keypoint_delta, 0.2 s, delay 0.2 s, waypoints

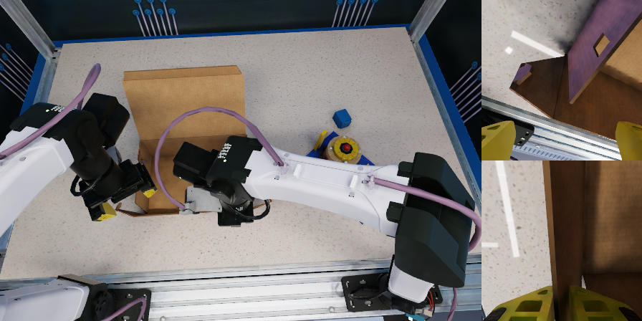R -19 621 173, -3 100 2, -3 -2 100, 9. L -233 580 179, 9 99 -14, 85 0 53, 69. Camera 696, -1 91 42, 100 1 0

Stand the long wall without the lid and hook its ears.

R495511526512486442511499432 L500500500496500498504500502
